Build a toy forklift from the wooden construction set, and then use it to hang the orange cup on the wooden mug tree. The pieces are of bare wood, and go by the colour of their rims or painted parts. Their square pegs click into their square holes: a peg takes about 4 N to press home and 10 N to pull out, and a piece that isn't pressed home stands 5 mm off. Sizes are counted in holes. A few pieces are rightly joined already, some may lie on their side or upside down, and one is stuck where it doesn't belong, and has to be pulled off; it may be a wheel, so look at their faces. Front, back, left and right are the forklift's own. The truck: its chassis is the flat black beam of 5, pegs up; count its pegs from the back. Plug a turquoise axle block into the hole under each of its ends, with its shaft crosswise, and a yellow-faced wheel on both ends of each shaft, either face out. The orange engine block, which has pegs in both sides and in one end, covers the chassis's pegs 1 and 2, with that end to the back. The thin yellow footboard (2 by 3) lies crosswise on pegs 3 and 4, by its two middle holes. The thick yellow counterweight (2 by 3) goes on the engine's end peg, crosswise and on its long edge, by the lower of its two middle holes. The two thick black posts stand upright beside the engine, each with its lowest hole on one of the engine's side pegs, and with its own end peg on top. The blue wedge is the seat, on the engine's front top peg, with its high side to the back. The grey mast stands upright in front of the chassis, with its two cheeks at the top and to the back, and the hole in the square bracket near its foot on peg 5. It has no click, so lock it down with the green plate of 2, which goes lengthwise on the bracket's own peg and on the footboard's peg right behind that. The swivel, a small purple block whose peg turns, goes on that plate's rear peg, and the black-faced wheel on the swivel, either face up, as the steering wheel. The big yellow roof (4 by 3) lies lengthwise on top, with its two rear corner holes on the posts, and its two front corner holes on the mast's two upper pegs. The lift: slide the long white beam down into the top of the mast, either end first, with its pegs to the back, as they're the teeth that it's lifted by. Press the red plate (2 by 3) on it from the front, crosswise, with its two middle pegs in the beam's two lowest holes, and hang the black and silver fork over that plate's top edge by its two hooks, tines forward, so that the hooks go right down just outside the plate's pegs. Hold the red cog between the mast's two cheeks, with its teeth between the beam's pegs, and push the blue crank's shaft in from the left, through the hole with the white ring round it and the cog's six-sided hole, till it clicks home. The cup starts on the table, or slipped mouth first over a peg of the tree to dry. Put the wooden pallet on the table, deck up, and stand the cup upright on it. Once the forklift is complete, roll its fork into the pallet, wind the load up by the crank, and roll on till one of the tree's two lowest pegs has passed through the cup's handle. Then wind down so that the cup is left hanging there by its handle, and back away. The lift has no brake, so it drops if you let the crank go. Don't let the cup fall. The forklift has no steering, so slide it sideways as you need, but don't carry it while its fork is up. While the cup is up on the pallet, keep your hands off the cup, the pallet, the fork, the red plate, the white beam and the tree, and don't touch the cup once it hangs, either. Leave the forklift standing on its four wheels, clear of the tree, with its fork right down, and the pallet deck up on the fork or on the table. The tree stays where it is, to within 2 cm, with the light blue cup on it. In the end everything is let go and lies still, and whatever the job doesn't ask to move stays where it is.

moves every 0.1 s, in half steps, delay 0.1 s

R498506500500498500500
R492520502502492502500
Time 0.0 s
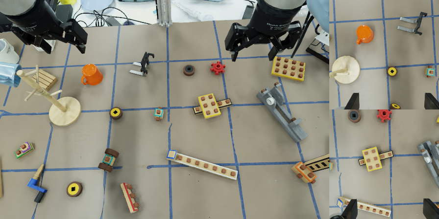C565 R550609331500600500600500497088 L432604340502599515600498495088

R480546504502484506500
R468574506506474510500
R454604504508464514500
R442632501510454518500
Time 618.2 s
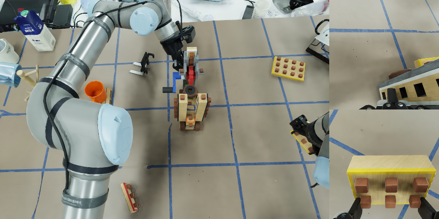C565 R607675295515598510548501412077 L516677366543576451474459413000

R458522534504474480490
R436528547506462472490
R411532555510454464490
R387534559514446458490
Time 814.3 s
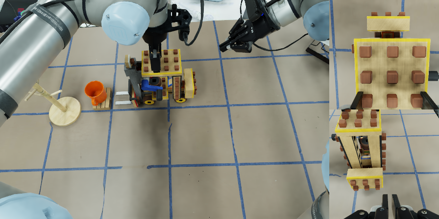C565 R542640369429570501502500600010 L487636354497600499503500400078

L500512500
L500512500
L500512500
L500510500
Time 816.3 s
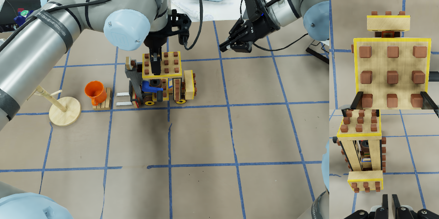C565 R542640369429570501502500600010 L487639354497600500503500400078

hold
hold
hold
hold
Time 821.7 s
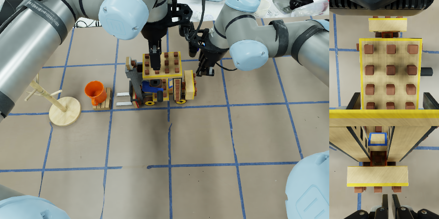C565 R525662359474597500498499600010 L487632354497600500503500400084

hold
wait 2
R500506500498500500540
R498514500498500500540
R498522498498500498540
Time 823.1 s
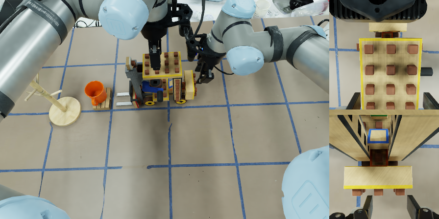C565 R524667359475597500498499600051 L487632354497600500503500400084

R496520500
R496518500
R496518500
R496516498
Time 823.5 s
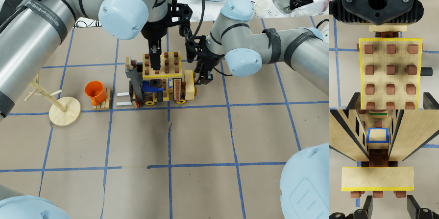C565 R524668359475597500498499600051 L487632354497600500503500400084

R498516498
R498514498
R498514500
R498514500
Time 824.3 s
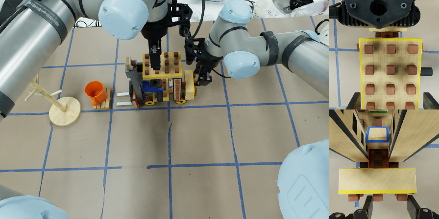C565 R523671359475597500498499600051 L487632354497600500503500400084

R498514500
R498512500
R498510498
R498508498
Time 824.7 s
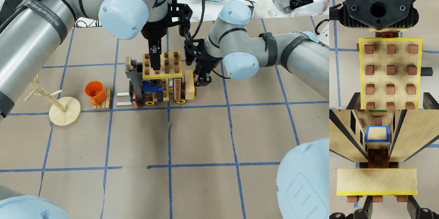C565 R523672359475597500498499600051 L487632354497600500503500400084

R498506498
R500506500
R500504500
hold
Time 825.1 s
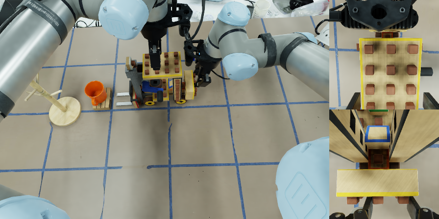C565 R523672358475597500498499600051 L487632354497600500503500400084

hold
hold
hold
hold
R500498500500500502460
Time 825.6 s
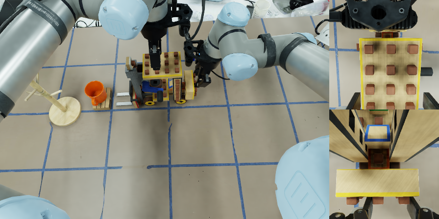C565 R523673358475597500498499600051 L487632354497600500503500400084

R500498500500500502460
R500498500500500502460
hold
R500500500500500500460
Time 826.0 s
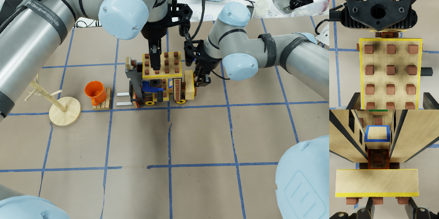C565 R523673358474597500498500600046 L487632354497600500503500400084

R500500500500500500460
R500498500500500500460
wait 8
R498496500500500496490
R498494500500500494490
R498494500
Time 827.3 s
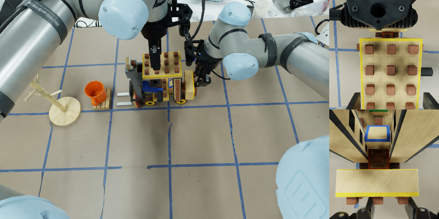C565 R523673358475597500498500600046 L487632354497600500503500400084

R498496498
R498498496
R500500494500502498490
R500504496500502502490
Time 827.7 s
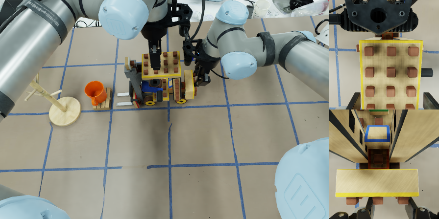C565 R522672358477597500498500600046 L487632354497600500503500400084

R502510496500502504490
R494510496
R488508498
R478506498
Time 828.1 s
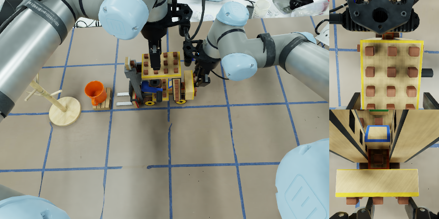C565 R522672358476597500498499600046 L487632354497600500503500400084

R468506498
R460506498
R454506498
R462506500
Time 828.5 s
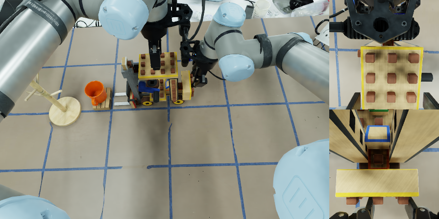C565 R519672358475597500499499600046 L487632354497600500503500400084

R460506500
R460506500
R462504500
R462504498
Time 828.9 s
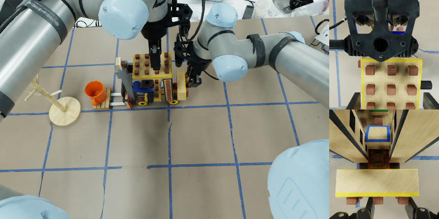C565 R514672358475597500499499600046 L487632354497600500503500400084

R464504498
R466504498
R470506500
R472506500
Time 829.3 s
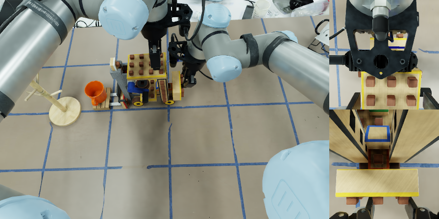C565 R510672358475597500499499600046 L487632354497600500503500400084

R474506500
R476506500
R478506500
R480506500
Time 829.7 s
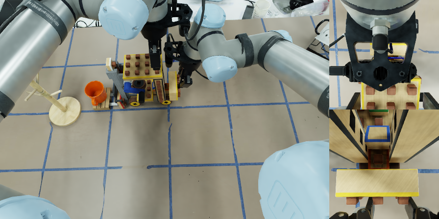C565 R507672358475597500499499600046 L487632354497600500503500400084

R484506498
R486506498
R488506498
R488506500
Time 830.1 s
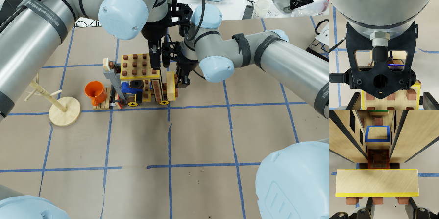C565 R505672358475597500499499600046 L487632354497600500503500400084

R488506500
R488506500
R488506500
R490506500
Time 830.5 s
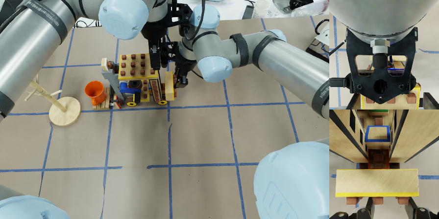C565 R503672358475597501499499600046 L487632354497600500503500400084

R490506500
R492506498
R492506498
R492506498
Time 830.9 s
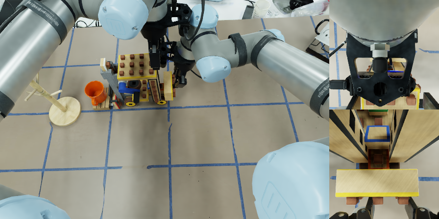C565 R503672358475597501499499600046 L487632354497600500503500400084

R492506498
R492506498
R494506498 L504500500
R494506498 L504500500
R494506498 L506500500
R496506498 L506500500
R496504496 L506500498
R496504498 L506500498
R496504498 L496494496
R496504498 L486490494
R496504498 L478486492
R496504498 L474482492
R498504498 L470480494
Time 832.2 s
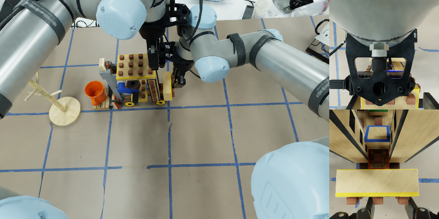C565 R502672358475597500499499600046 L485632354497600499503500400084

R496504498 L472482492
R496504498 L474484494
R496504498 L476484494
R496504500 L478486494
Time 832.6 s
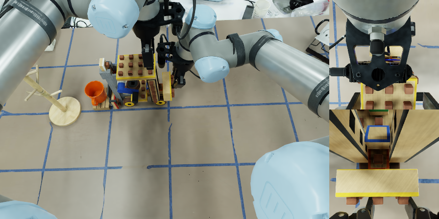C565 R501673358475597500499499600046 L482630353497600499503500400084

R496502500 L480486494
R496502500 L482488494
L484488494
L484490496
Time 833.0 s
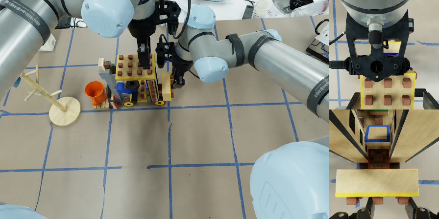C565 R501673358475597500499499600046 L480629353497600499503500400084

L486490496
R500502500 L488490496
R500502500 L488490496
R500502500 L490490496
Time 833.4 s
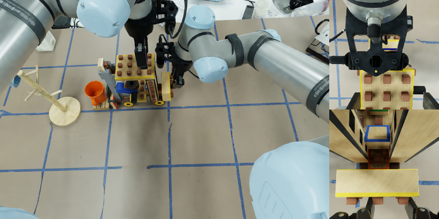C565 R500673358475597500499499600046 L478628352497600499503500400084

R500502500 L490492496
R500500500 L490492496
L492492496
R500500500 L492492498
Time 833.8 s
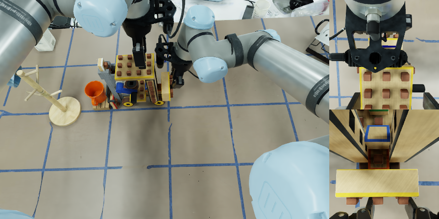C565 R500673358475597500499499600046 L477627352497600499503500400084

L492492498
L492492498
L492494498
R500500500 L492494496
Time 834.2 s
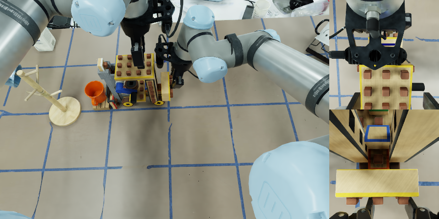C565 R500673358475597500499499600046 L476627352497600499503500400084

L492494496
L492492496
L492494498
L494494498
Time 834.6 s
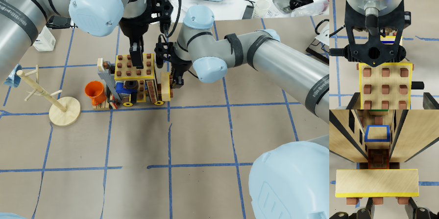C565 R500673358475597500499499600046 L475626352497600499503500400084

L496496498
L498496498
L498496498
L500496498
hold
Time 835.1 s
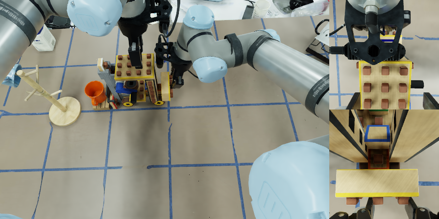C565 R500673358475597500499500600046 L475626351497600500503500400084

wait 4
L500502500
L498502498500506498500
L496502496502512498500
L492502494504520496500
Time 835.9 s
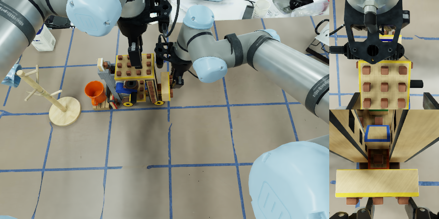C565 R500673358475597500499500600046 L475626351497600500502500400084

L488504492504528494500
L484504488506538492500
L482506484508546492500
L478508482510552490500
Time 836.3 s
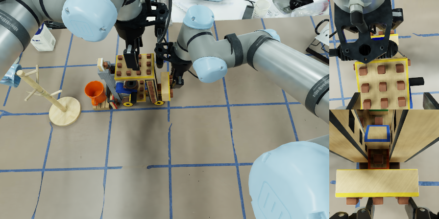C565 R500673358475597500499500600046 L474626350500600501491501400084

L476510478512558490500
L474512474514564490500
L474512470516570490500
L472514466518574492500
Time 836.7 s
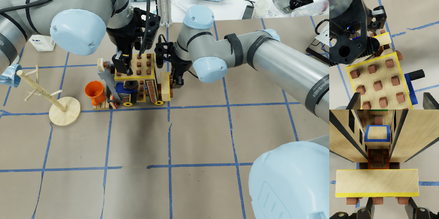C565 R500673358475597500499500600046 L471627347505600505468507405084

L472516464520576492500
L472516460522578494500
L472518458522578494500
L474518456524578496500
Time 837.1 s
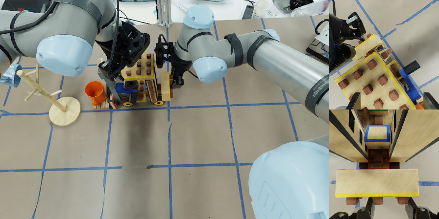C565 R500673358475597500499499600046 L468629343511599511441515421084

L474520454526578498500
L476520454526576500500
L478520454528574500500
L480520454528572502500
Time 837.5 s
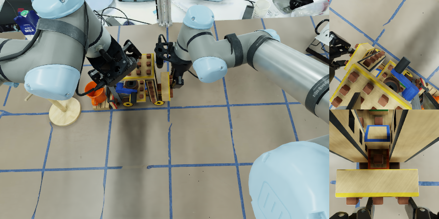C565 R500673358475597500499499600046 L465631338517597516419523446084

L482520456526568502500
L482518458526562504500
L484518462524556504500
L486516466522548504500
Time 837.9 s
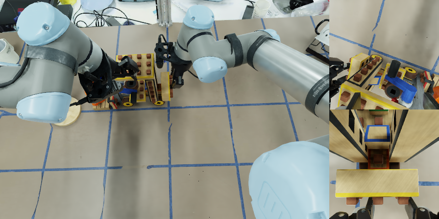C565 R500673358475597500499499600046 L462634332522595521407527474084

L490514470518540504500
L492512476516532504500
L494508484512524502500
L496506490508514502500
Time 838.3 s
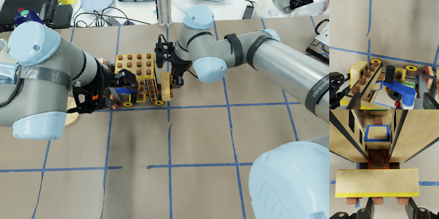C565 R500673358475597500499499600046 L461635328524594525404527493084

L496502496504508502500
L498502498
hold
hold
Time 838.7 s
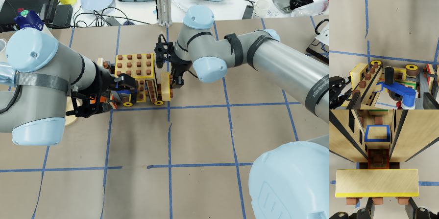C565 R500673358475597500499499600046 L461636327525593526404526498084

hold
L506524508
L518568522
L524592526
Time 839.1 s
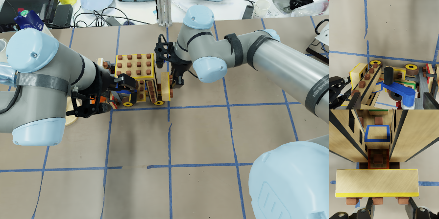C565 R500673358475597500499499600046 L460637328525593526403526498084

L524584522
L518560514
L510536508
L506520504
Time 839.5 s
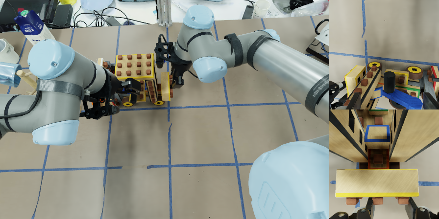C565 R500673358475597500499499600046 L463646330524593526403526498084

L504510502
L502506500
L502504500
hold
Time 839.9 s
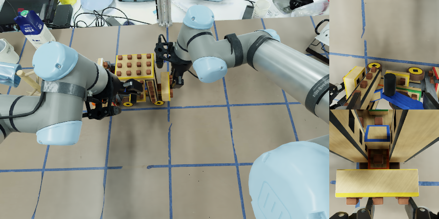C565 R500673358475597500499499600046 L463647331524593526403526498084

hold
hold
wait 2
L502506502500500500460
L504512504500500502460
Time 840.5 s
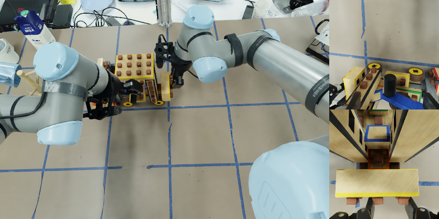C565 R500673358475597500499499600046 L464648331524593526403526498084

L506520506500500502460
L506524508500500504490
L506526508500500504462
L506526508500500504479
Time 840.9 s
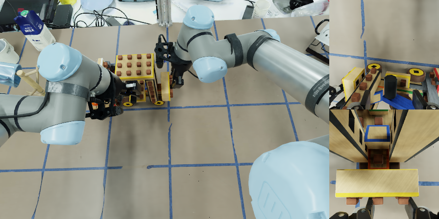C565 R500673358475597500499499600046 L464650331524594526403525498053

L504518506500500504495
L504518504
L504516504
L504516504
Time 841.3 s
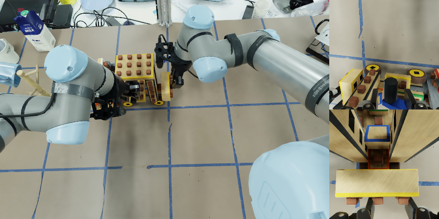C565 R500673358475597500499499600046 L465652332522594526403524498040

L504516504
L502516504
L502514504
L502514504
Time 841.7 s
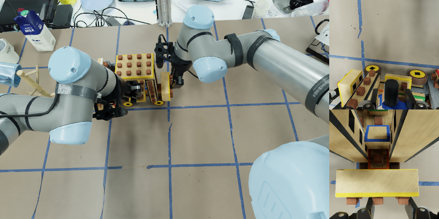C565 R500673358475597500499499600046 L465654332522594526403523498040

L502512504
L502512504
L502510504
L502510502
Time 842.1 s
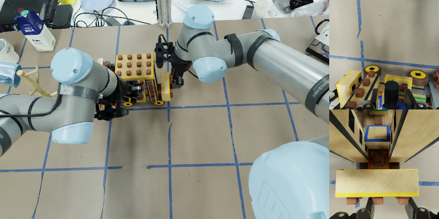C565 R500673358475597500499499600046 L466655333522594526403523498040

L502508502
L502508502
L502508502
L502508502
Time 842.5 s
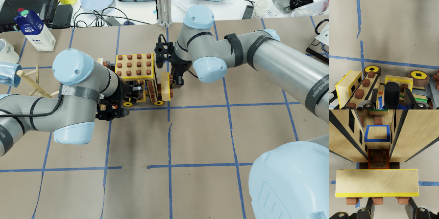C565 R500673358475597500499499600046 L466656333522594526403523498040

L500508502
L500508502
L500510502
L500508502
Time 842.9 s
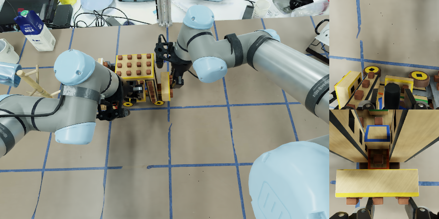C565 R500673358475597500499499600046 L466657333522594526403523498040

L500506502
L500504502
hold
hold
